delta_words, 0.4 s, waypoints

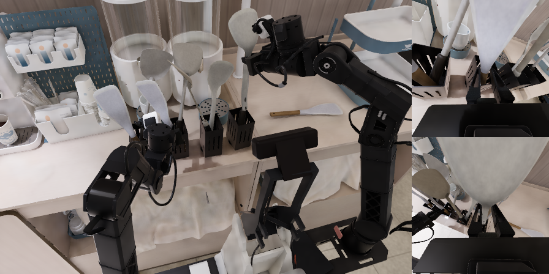R 115 416 663, -49 41 77, 83 -6 55, 21. L -113 625 600, 4 27 96, 94 -34 5, 20. Camera 769, 0 74 67, 100 0 0

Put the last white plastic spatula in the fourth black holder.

R left 1 down 3 tipaway 0 close 21 L down 1 open 12
